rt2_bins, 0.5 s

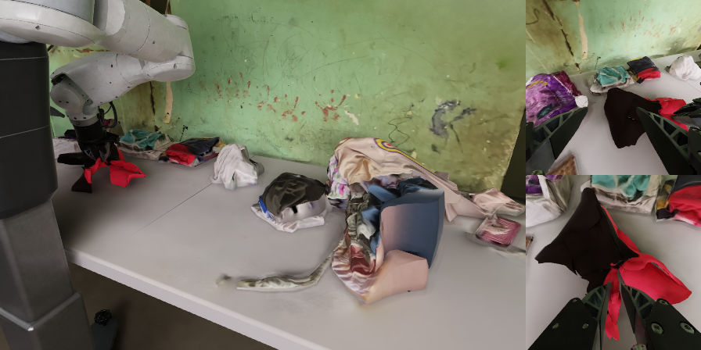R 331 210 82, 34 27 -90, 42 -90 -11, 16. L 355 411 199, 76 -28 -58, -35 -94 -2, 80. Camera -315 -665 442, 82 41 -39, 45 -89 0

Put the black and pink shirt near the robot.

0 127 127 127 127 129 130 114 128 128 128 128 128 128 0
